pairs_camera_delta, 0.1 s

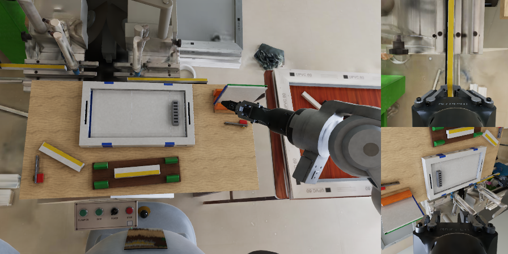R 93 -48 664, -59 -27 76, -75 -17 -64, 40. L -612 -198 929, -14 27 95, 6 96 -26, 12. Camera 1068, 16 -27 -95

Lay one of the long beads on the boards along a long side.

R: position x=+0 y=+0 z=+0 grip=+1 | L: position x=-5 y=-7 z=-28 rotation rx=-0.1 ry=-0.5 rz=-0.3 grip=-12
